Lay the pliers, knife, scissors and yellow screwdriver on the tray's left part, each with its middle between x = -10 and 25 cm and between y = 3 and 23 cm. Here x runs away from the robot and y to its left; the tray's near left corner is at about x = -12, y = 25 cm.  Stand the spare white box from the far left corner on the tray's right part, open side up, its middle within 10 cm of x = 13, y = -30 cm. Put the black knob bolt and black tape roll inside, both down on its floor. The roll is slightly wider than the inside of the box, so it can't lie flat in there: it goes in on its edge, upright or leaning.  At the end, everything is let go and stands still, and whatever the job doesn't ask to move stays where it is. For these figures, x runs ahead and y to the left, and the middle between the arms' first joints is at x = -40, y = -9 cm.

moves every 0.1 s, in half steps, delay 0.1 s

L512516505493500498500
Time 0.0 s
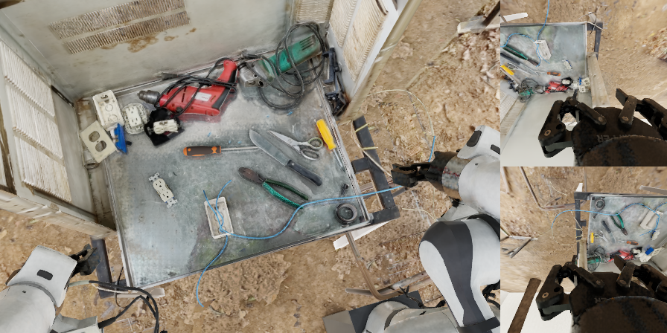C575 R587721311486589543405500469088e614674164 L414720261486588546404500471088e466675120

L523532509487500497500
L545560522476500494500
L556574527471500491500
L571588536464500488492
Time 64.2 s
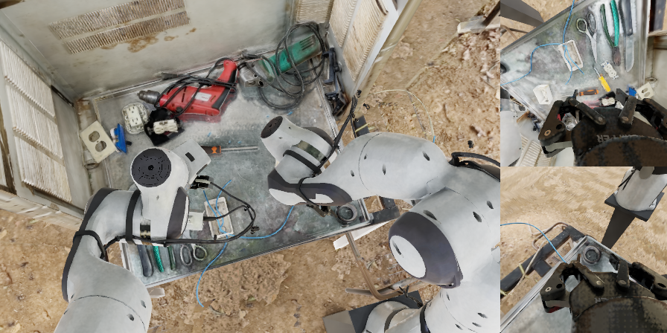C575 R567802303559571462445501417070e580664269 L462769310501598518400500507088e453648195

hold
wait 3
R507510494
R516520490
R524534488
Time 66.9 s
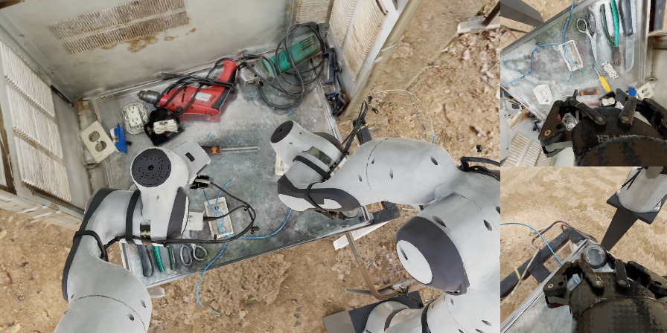C575 R571800302552578466448498415057e584659261 L462769310501598518400500507088e453648195

R475442523516486548490
R455462542517486551490
R450482548517486549490
R443500553515486550490
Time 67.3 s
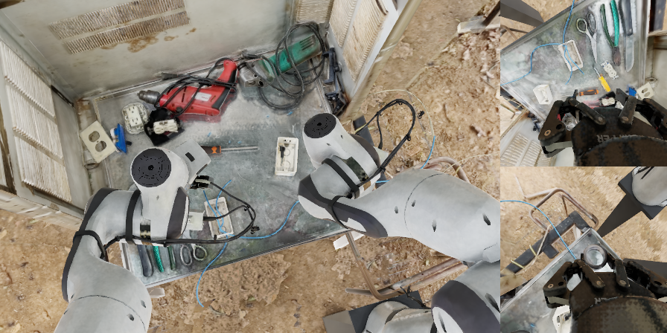C575 R565791308528594479458493410057e589650243 L462769310501598518400500507088e453648195

R444504555515486550490
R444502557517486551490
R444502557517486551490
R441502554517484551490
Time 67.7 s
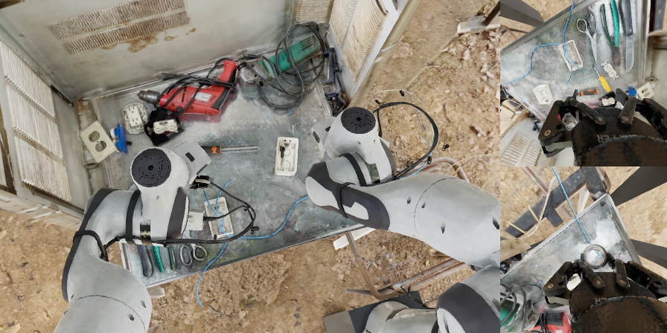C575 R551791321490599494472491404057e591650243 L462769310501598518400500507088e453648195

R438502557515484552490
R439500561517486551490
R437498561517486553490
R442500558517486549490
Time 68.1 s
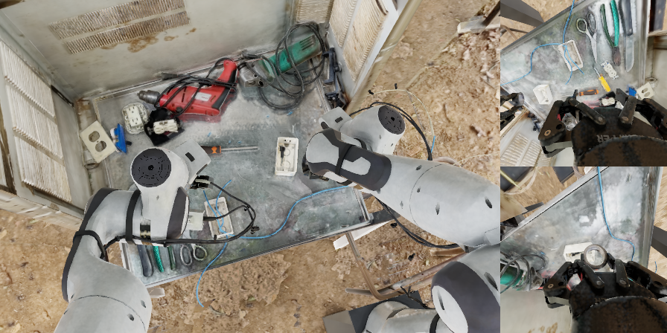C575 R539791333456590502485495401057e591653251 L462769310501598518400500507088e453648195

R446502555516486548490
R461514541510492531490
R477526524506496515490
R489518507
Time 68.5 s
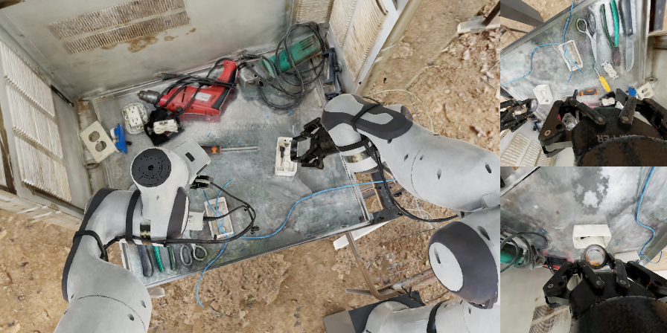C575 R532794340437577504493500400057e593657261 L462769310501598518400500507088e453648195

R493502506
hold
hold
hold
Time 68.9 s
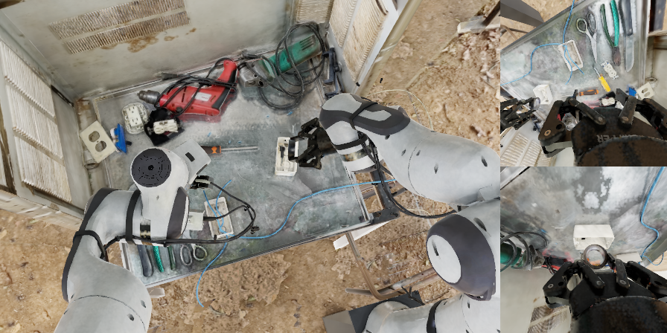C575 R531794341436577505493501400057e593659264 L462769310501598518400500507088e453648195

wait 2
R495514503
R491526506498498500490
R491536506
R497534505
R500530502
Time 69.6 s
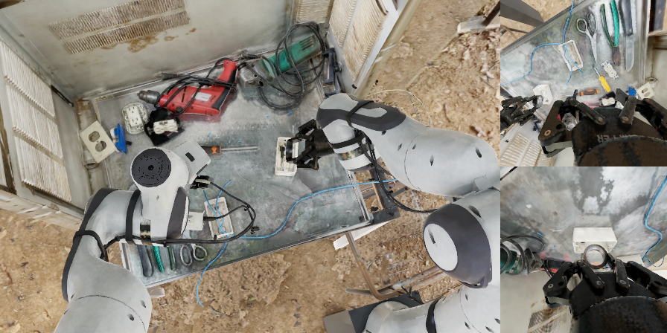C575 R530800342436577504494500400057e593661269 L462769310501598518400500507088e453648195

R499528502
R499530504
R499530504
R499518502
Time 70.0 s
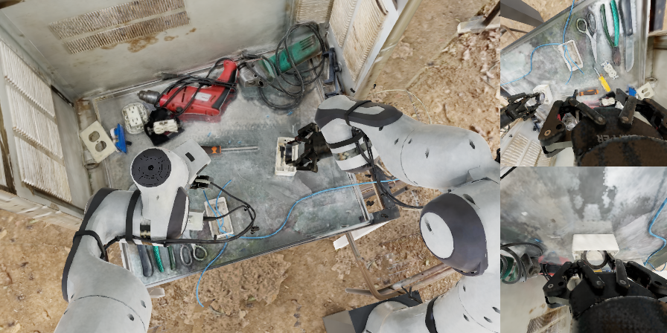C575 R530806342436577504494500400057e593664272 L462769310501598518400500507088e453648195

R499506502
R499498502502500500514
R500498502502500500506
R500502500500500500506
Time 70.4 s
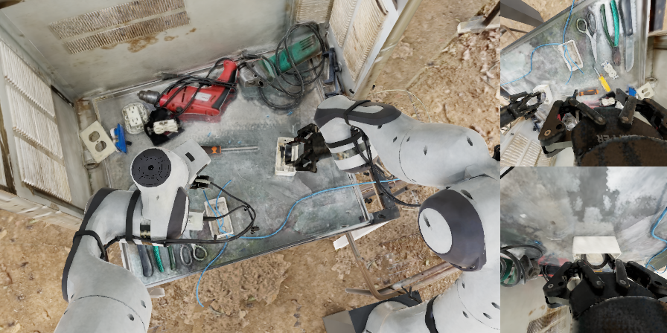C575 R530806342436577504494500400062e593665274 L462769310501598518400500507088e453648195

hold
hold
hold
R512486499
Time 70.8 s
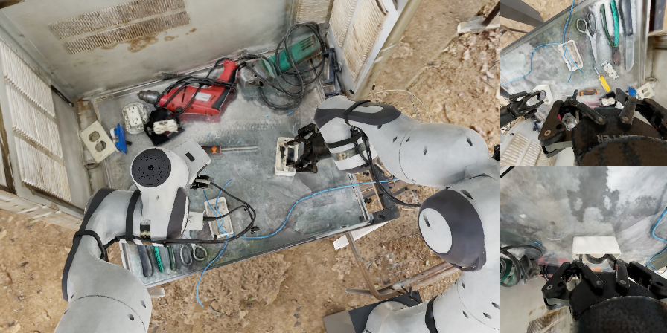C575 R530806342436577504494500400062e593664272 L462769310501598518400500507088e453648195

R524472498
R536446497499504496500
R538432495498510490500
R537406483497518480510
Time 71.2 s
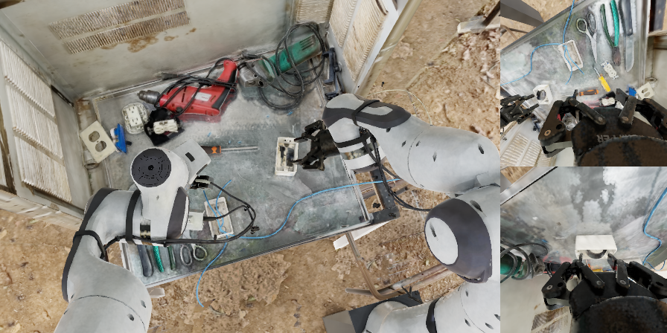C575 R536797342438578506490500400062e593659263 L462769310501598518400500507088e453648195

R538390470496524474510
R535386460495524472524
R533398459494522475516
R528432472494518483515
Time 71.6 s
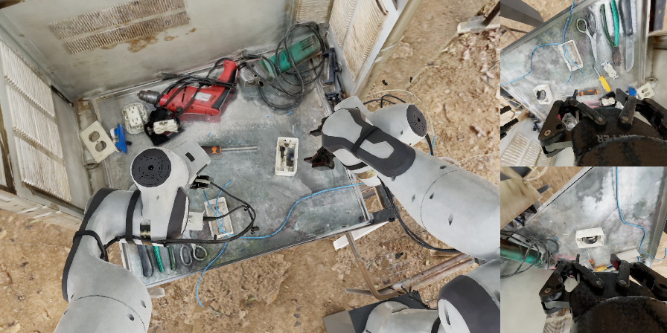C575 R543775336454588513473501404082e591649239 L462769310501598518400500507088e453648195

R522450480495512487506
R510480491497506495500
R505494497
R502504500
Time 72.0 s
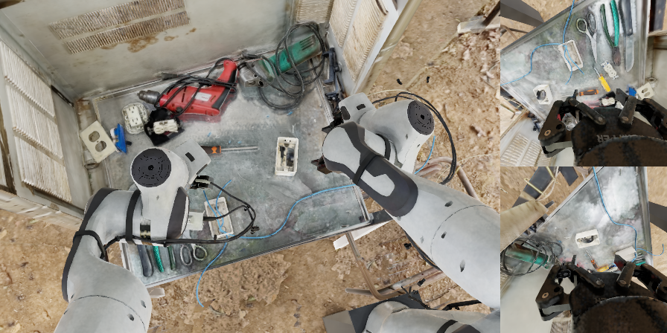C575 R545768334460591514468500405088e591648228 L462769310501598518400500507088e453648195

hold
hold
hold
hold
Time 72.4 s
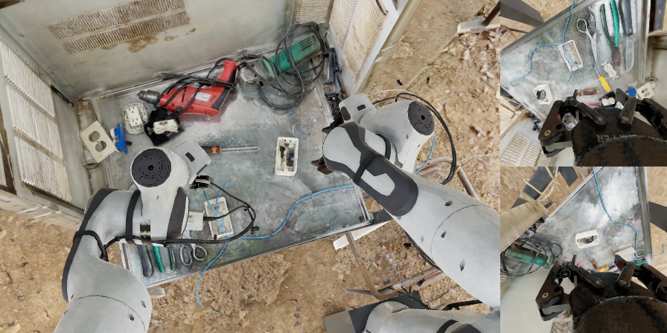C575 R545769334460591514468500405088e591648228 L462769310501598518400500507088e453648195

hold
hold
hold
hold
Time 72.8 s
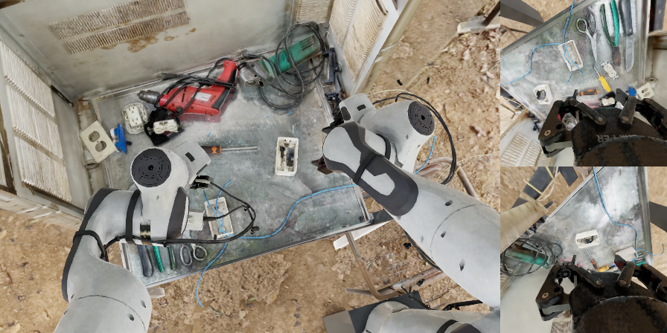C575 R545769334460591514468500405088e591648228 L462769310501598518400500507088e453648195

hold
hold
hold
hold
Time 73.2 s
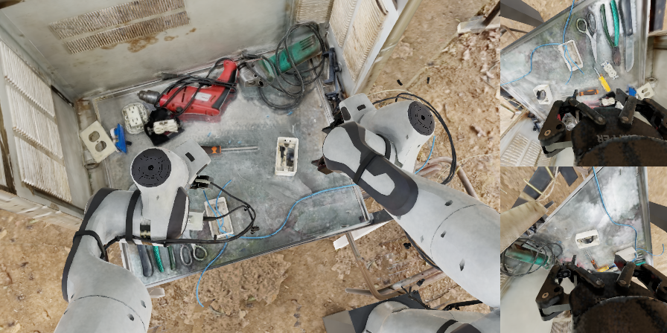C575 R545769334460591514468500405088e591648228 L462769310501598518400500507088e453648195

hold
hold
hold
hold
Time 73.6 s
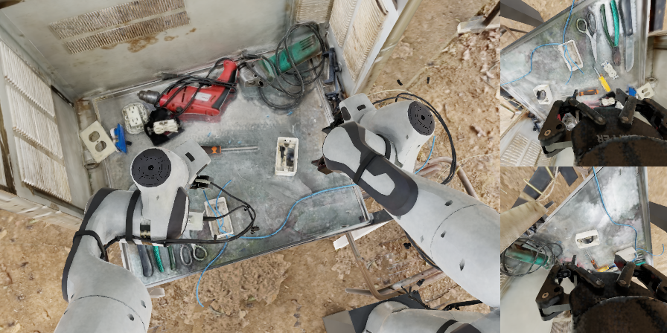C575 R545769334460591514468500405088e591648228 L462769310501598518400500507088e453648195

done
